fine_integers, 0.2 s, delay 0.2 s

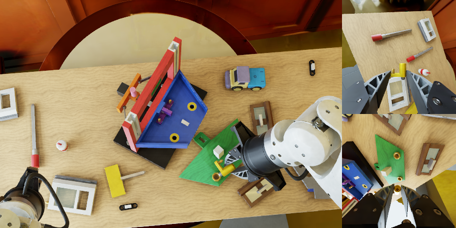R 254 -126 159, 0 44 -90, -84 -48 -23, 16. L 255 282 138, 41 9 -91, 85 -38 35, 35. Camera 110 14 1064, 29 -4 -96, -12 -99 0
25415,-12596,15920,-23921,13087,3091,1558,25492,28209,13798,24101,16445,6016,3510

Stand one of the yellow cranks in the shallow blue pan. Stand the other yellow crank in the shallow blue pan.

31872,-11205,18799,-27158,6839,-3308,0,23930,23530,15937,24179,8852,7332,0
